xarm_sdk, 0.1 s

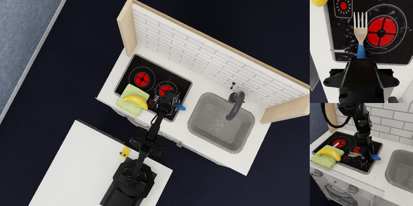R 346 5 33, 3 -22 -97, 99 12 0, 22. Camera 147 0 1445, 11 6 -99, 50 -86 1
arm.set_servo_cartesian([345.5, 5.3, 32.6, 179.8, 13.0, 97.0])
arm.set_gripper_position(339)

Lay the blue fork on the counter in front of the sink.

arm.set_servo_cartesian([345.8, 3.1, 34.6, 179.7, 13.4, 97.1])
arm.set_gripper_position(73)
